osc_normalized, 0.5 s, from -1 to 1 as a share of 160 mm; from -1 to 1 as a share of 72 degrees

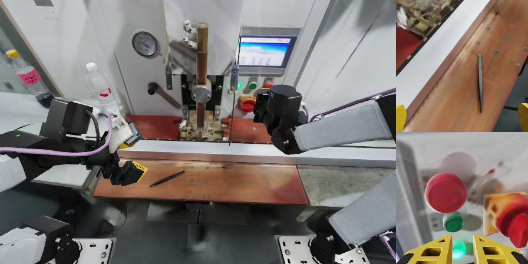R 428 -223 165, 98 -4 -20, -20 5 -98, 14. L 211 160 131, 37 -63 -68, -86 -50 0, 92. Camera -84 -2 561, 67 -1 -75, -1 -100 0

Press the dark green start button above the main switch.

[0.089, 0.037, 0.015, 0.001, 0.018, 0.003, 1.00, 0.000, 0.000, 0.000, 0.000, 0.000, 0.000, -1.00]
